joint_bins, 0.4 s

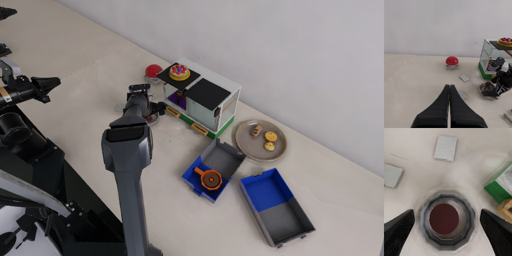R joints 41 138 -104 -1 29 1, 390 136 39, 36 41 -84, 75 -66 0, 96. L joints -5 7 -8 13 23 -14, 180 313 242, 97 4 -23, 4 -100 -1, 0. Camera 44 -403 698, 48 40 -78, 65 -76 0

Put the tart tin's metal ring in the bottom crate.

128 132 129 128 123 128 249 128 128 128 128 128 128 0
